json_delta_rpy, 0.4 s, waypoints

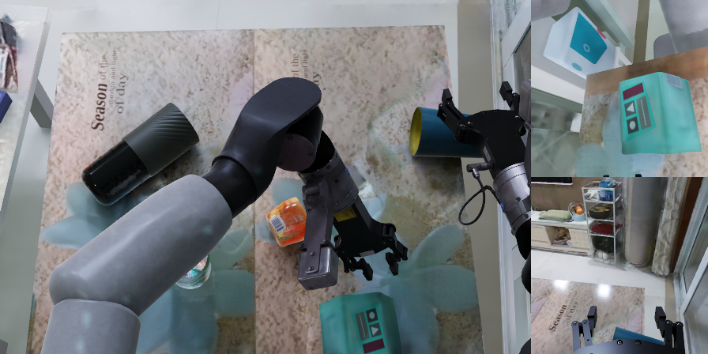R 567 -228 257, 94 14 -30, 15 -99 -2, 71. L 390 -116 87, -46 -47 -75, -7 87 -49, 32. Camera 121 43 1077, 38 0 -93, 0 -100 0

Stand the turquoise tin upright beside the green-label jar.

{"left": {"position": {"x": -42.6, "y": -15.8, "z": -20.5}, "rotation": {"roll": -0.2, "pitch": 0.3, "yaw": -0.2}, "grip": 0.46}}
